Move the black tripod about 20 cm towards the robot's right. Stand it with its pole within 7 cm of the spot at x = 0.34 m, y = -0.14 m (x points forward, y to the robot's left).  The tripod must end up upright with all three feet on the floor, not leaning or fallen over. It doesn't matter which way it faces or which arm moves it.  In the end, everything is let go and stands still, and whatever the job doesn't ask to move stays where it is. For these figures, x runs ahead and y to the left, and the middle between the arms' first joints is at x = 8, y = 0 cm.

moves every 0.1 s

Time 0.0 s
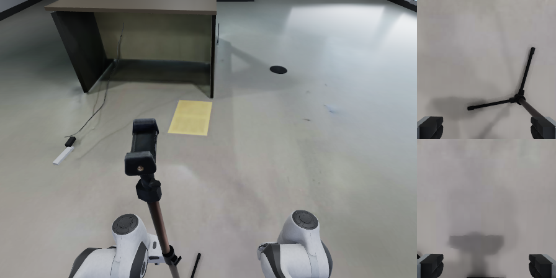C544 R572726323500600496600500504079e576638210 L447725320499600497600501502078e450638207

R497497499501499501500
R494495497502497502500
R485488493505494505500
R480484490507492507500
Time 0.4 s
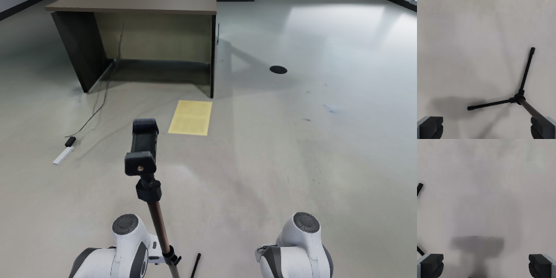C544 R566722321494600502599505512078e579641204 L447725320499600497600501502078e450638207

R475479487509490509500
R473478486510488510500
R472478486510488511500
R472479487510488511500
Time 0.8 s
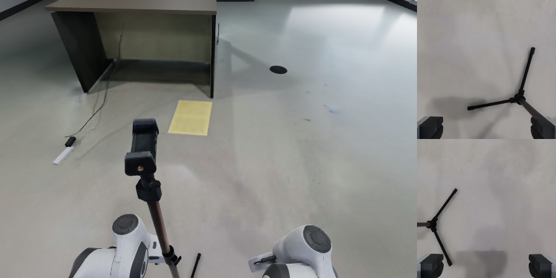C544 R556713316481597513594515529078e586650192 L447725320499600497600501502078e450638207

R472480488510488510500
R472480489510488510500
R472481489510488510500
R473481490510488511500
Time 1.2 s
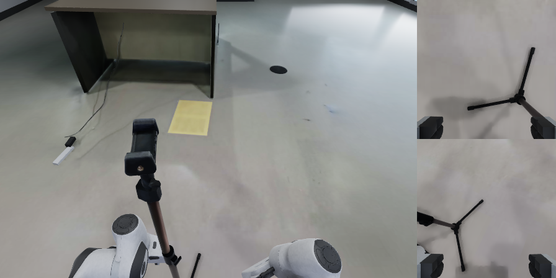C544 R544704311464591522585522549078e597659185 L447725320499600497600501502078e450638207

R473482490510488511500
R473482490510488510500
R472483491510488510500
R472484492510488510500
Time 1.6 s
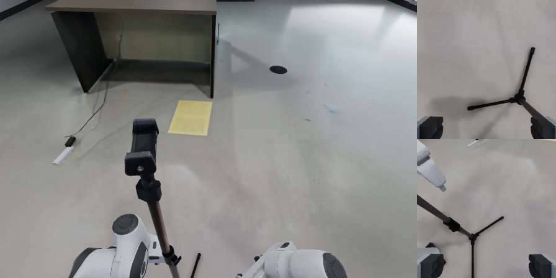C544 R531695307445579527568525569078e609666185 L447725320499600497600501502078e450638207

R473486492510488511500
R473486493510488511500e523507510
R473487493510488511500e523503514
R473487495510488510500
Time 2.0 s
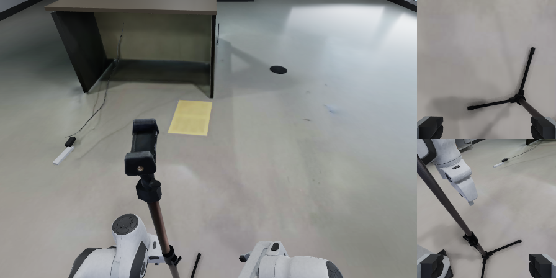C544 R521690304431567526553523582078e618668191 L447725320499600497600501502078e450638207

R472489495511488510500
R472489495510487511500
R472492497510488510500
R473492499510488510500
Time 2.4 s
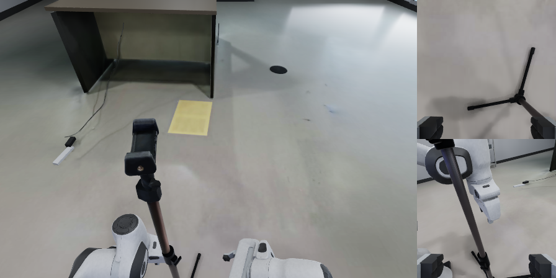C544 R510686302418552521534515593078e630666205 L447725320499600497600501502078e450638207

R473494500509488510500
R476495500508489509500
R483496501506493507500e508491536
R487497502505495505500e503493528
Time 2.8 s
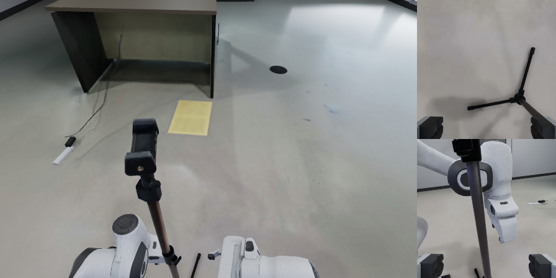C544 R501684301410541514519508598078e636663224 L447725320499600497600501502078e450638207

R490499502505495504500
R488498501504495504500
R489499501503496504500
R492499502502497503500
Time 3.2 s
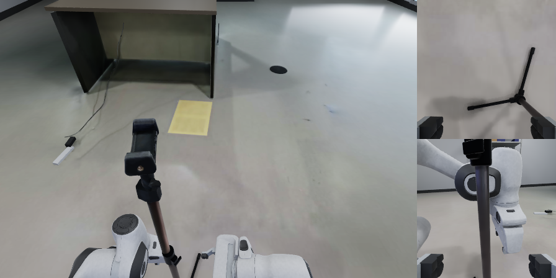C544 R497683301407535510512503599078e638662235 L447725320499600497600501502078e450638207

R495499502501498502500
R495499502502498502500
R493500502503497503500e498497516
R492500502502497503500e498497518
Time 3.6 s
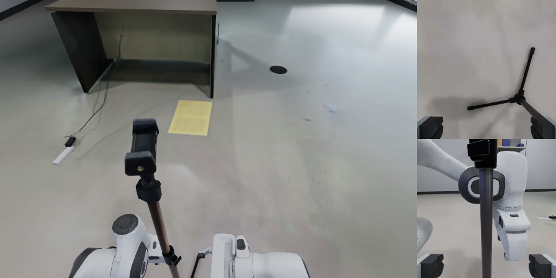C544 R495683301405531507508501600078e639662240 L447725320499600497600501502078e450638207

R495500502
R499499502
hold
hold
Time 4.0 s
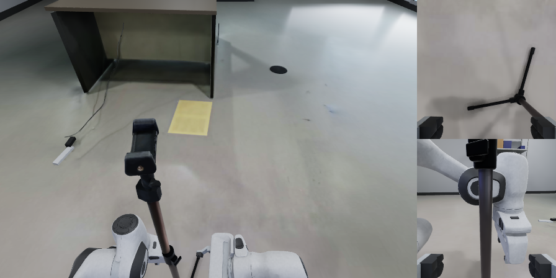C544 R494683301405531507507500600078e638662243 L447725320499600497600501502078e450638207

hold
hold
R496500500500500500495
R492500500500500500495
R482500501500500500493
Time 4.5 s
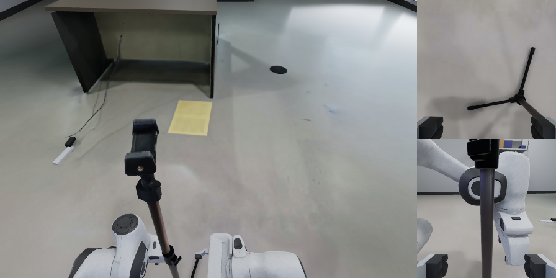C544 R492683301405531507507500600071e637661246 L447725320499600497600501502078e450638207

R474500503
R471500503500500500495
R472500503
R476500504500501500495
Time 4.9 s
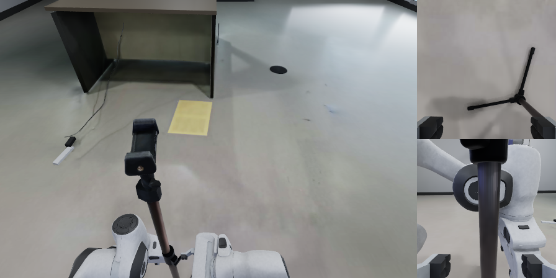C544 R482683302405531507507500600064e630656261 L447725320499600497600501502078e450638207

R478500504500501500495
R484500503501500500491
R489500502501500500495
R496501502500500500495
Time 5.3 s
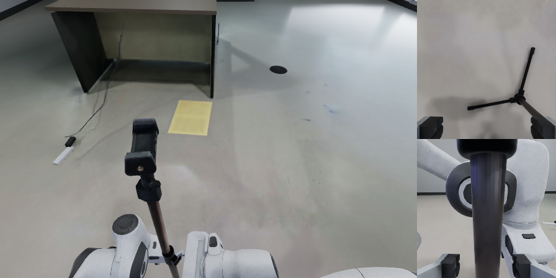C544 R476683302405531507507500600049e624654269 L447725320499600497600501502078e450638207

R498501501500500500491
R499501501500501500491
R499500501500501500491
R499500500500500500491
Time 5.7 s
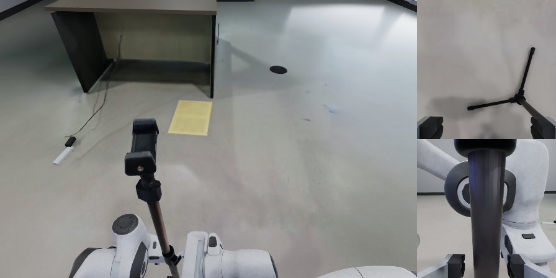C544 R476683303405531507508500600031e624654270 L447725320499600497600501502078e450638207

R499500500500500500491
R499500500500500500491
R499501500500500500491
R499501500500500500491
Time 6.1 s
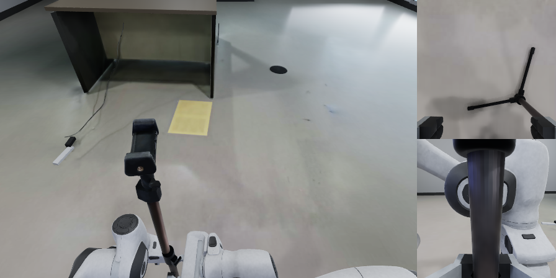C544 R476683303405531507507500600019e624654270 L447725320499600497600501502078e450638207

R499501500500500500491
R499501500500500500495
R499501499500500500495
R499497499500500500495
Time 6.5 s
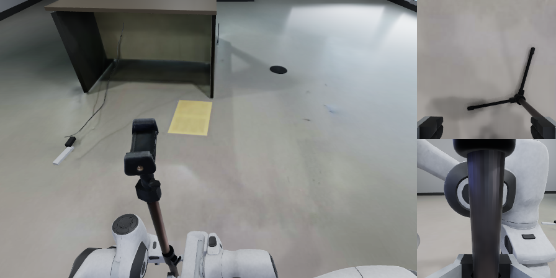C544 R475683303405531507508500600019e624654269 L447725320499600497600501502078e450638207

R500494500500500500506
R500486500
R500478501
R499479500e496487472
